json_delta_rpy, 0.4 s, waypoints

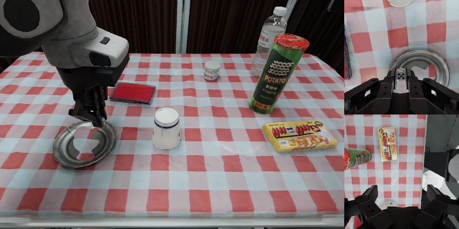R 321 -253 303, -5 -2 -100, -100 -2 5, 85. L 390 136 57, 0 1 -100, -99 14 1, 16. Camera 90 -23 377, 69 -2 -72, -2 -100 2

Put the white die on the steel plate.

{"left": {"position": {"x": -28.1, "y": 26.9, "z": -8.8}, "rotation": {"roll": -0.5, "pitch": -0.2, "yaw": -7.8}, "grip": 0.00}}
